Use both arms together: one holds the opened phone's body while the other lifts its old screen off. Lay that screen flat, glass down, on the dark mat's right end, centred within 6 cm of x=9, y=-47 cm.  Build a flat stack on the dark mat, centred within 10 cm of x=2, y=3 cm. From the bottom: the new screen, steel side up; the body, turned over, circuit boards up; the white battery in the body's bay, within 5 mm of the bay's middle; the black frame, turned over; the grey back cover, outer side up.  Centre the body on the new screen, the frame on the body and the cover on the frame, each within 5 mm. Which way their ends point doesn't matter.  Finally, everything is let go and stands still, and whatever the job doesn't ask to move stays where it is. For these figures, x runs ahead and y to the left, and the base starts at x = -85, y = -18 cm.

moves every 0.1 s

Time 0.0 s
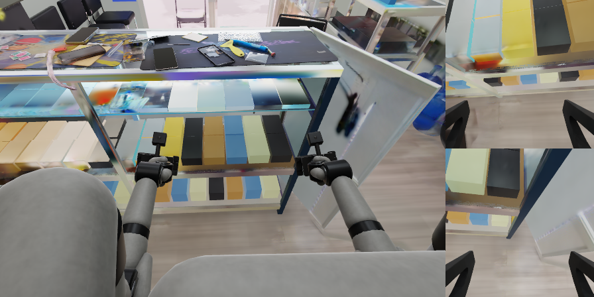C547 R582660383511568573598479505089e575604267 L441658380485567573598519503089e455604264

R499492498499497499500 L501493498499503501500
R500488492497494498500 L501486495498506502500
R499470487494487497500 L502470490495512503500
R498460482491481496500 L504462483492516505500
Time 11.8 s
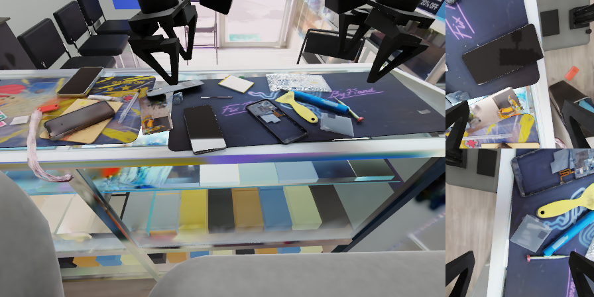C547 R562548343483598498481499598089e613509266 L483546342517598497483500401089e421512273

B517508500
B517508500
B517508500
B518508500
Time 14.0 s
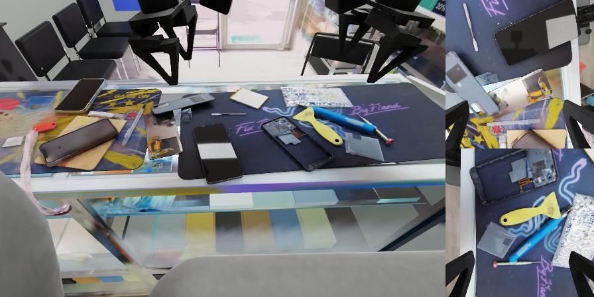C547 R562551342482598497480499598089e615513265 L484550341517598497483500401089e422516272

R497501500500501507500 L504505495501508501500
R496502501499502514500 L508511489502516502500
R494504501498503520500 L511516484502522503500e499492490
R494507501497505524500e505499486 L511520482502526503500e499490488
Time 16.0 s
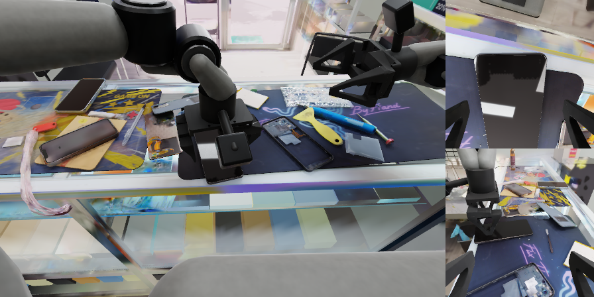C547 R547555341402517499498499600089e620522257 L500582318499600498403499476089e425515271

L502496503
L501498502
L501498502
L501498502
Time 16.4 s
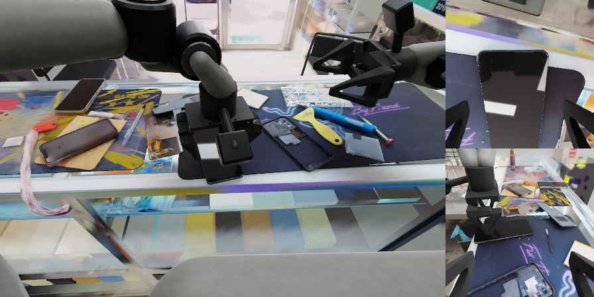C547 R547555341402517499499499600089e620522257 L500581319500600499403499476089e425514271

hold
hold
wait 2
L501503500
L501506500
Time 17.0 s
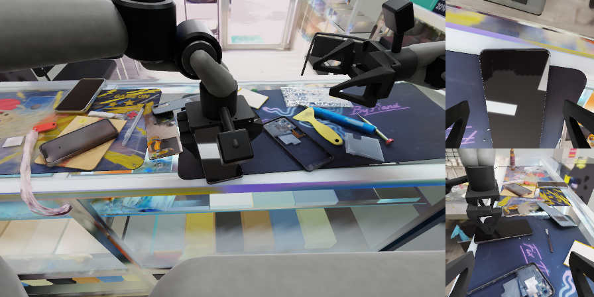C547 R547555341402517499499499600089e620522257 L501581319500600499403500476089e425514272

L500512500
L500514501e504498502
L500515499e505497502
L499506501
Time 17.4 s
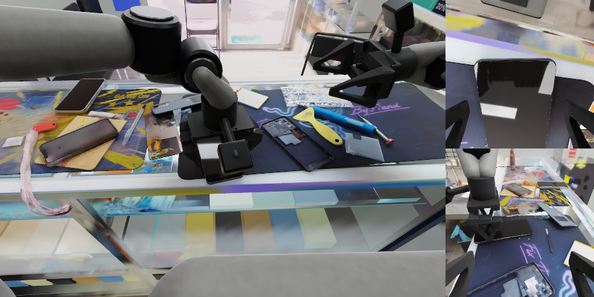C547 R547555341402517499499499600089e620522257 L501586318501600498403500476089e426514273

L500503503
L499507502
L499509501
L499508500
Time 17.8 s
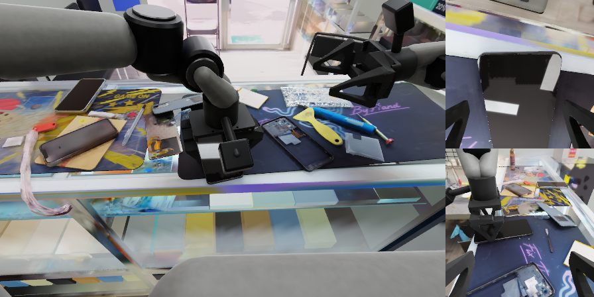C547 R547555341402517499499499600089e620522257 L502586320501600500403501477089e426514273

L499509499
L499508499e503498501
L499506500e503497500
L498502501
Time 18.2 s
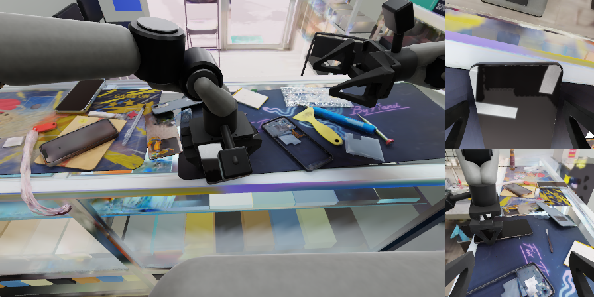C547 R547555341402517499499499600089e620522257 L501589319500600498403500477089e427514273

hold
hold
hold
L500501500500499501494
L500502500500499501494
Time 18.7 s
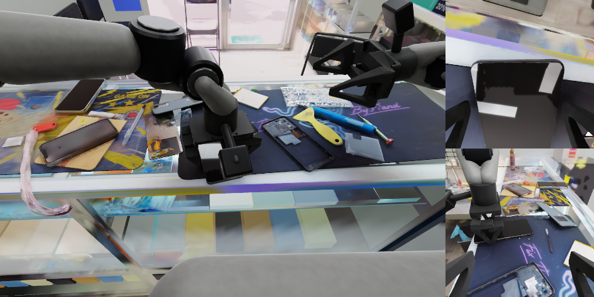C547 R547555341402517499499499600089e620522257 L502589319500600499403500476085e427514273

L500502500500499500492
L499502500
L499502500500500500485
L499501500500500500485
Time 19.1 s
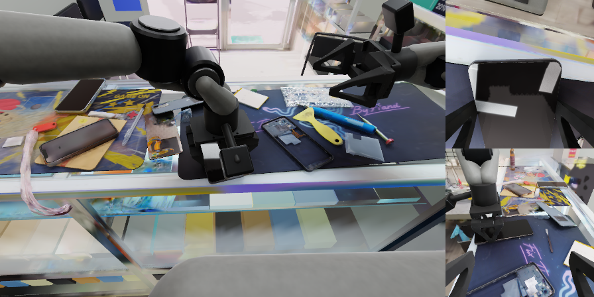C547 R547555341402517499499499600089e620522257 L502589319500600499403500476074e427514274

L499501500500500500485
L499501500500500500492
L500501499500500500492
L500501500500500500492
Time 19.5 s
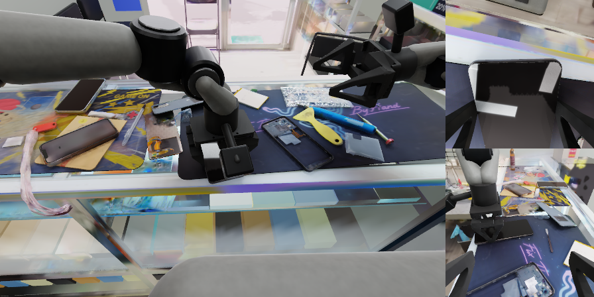C547 R547555341402517499499499600089e620522257 L502589319500600499403500476073e427514273

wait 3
L500496500
L500493500
L500485499
L500477499499499499490
L499471501496496495490
L498472501493492492490
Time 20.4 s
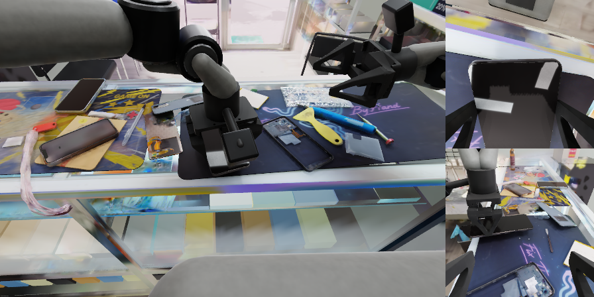C547 R547555341402517499499499600089e620522257 L503581319507600495404505473073e427512271

L497474503489488488490
L497474504487487484490
L497475504486486482490
L498477503485485482490
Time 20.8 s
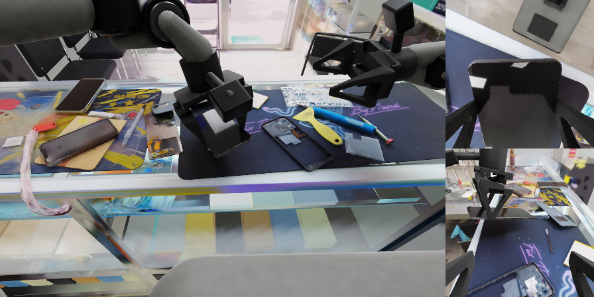C547 R547555341402517499499499600089e620522257 L503570320530593481413518453073e424511267

L501476505485485482490
L502475507486485481490
L502477510486485481490
L502478512485485481490
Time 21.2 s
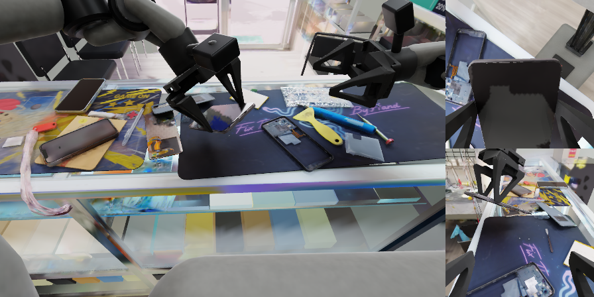C547 R547555341402517499499499600089e620523257 L504561323557577472431527433073e422513265

R493500500500500502500 L503478514485485481490
R487500500500500503500 L504479514485485481490
R468501499500500508500 L503479516485485482490
R451501497500499511500 L503478516485485482490
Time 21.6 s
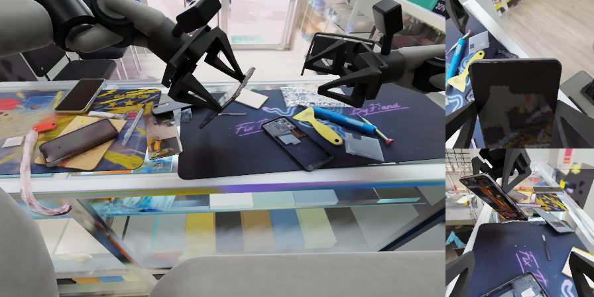C547 R540555342401511501501499600089e620526260 L506552328580553472453526415073e420515265

R445502495500498511500 L503477516486484481490
R450501496500498509500 L503478515486484481490
R463499497500498506500 L502479515485485482490
R472500496500499503500 L504479513485486482490
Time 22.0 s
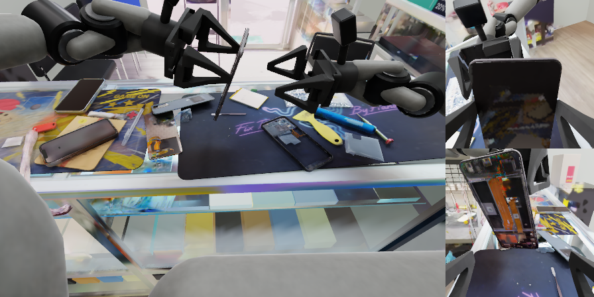C547 R523555342400499500500499600089e619534266 L507543335596525484480518404073e419517263

R484500498 L505480512485486482490
R491501497 L506482511485487482490
R496500498 L509486509489490487490
R497500498 L513490506492493491490
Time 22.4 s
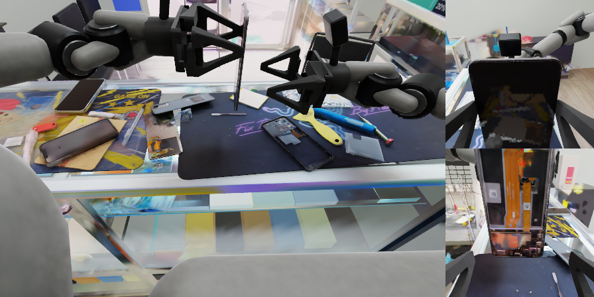C547 R521555341400499501501499600089e619536267 L510536340600503499499504400073e419518263

R498501498 L513494502496497495490
R498501498 L511497500
R498501498 L508499498
R498500498 L505499498
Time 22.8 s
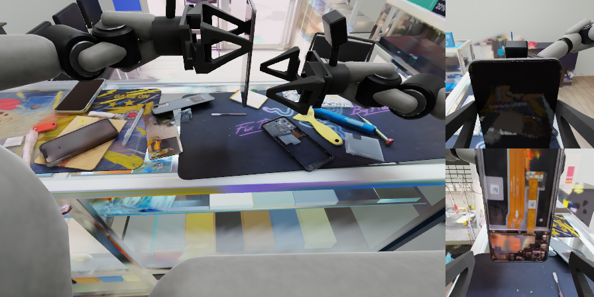C547 R520555341400499500500499600089e619536268 L512535341600500501501502400073e419518263

L502500498
L502500499
L502499499
L502499499
L502500499
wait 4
R497500500
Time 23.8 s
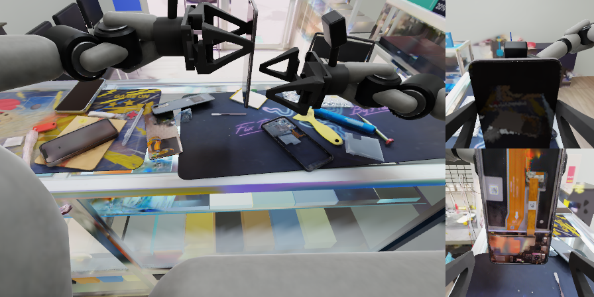C547 R520556341400499500500499600089e619536268 L513536340600500501501502400073e419518264

R494499500
R489499499
R487499499
R488498498499499500500
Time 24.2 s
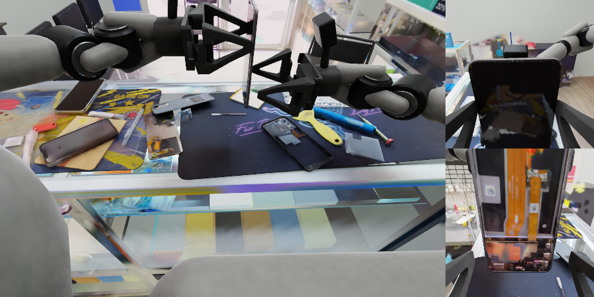C547 R516556341400500500500500600089e618537269 L513535340600500500500502400073e419518264

R493497499
R495497500
R494498501
R492498500
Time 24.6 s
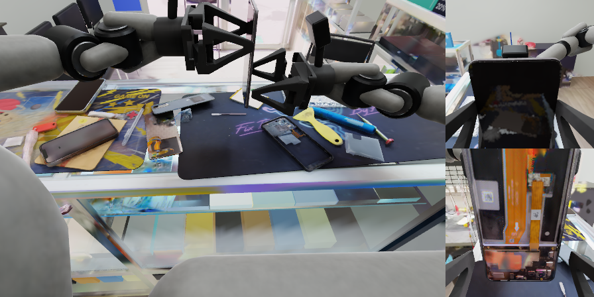C547 R513556340400500500500501600089e617538270 L513535340600500501501502400073e419518264

R492498500
R494498499
R495499500
R497499500
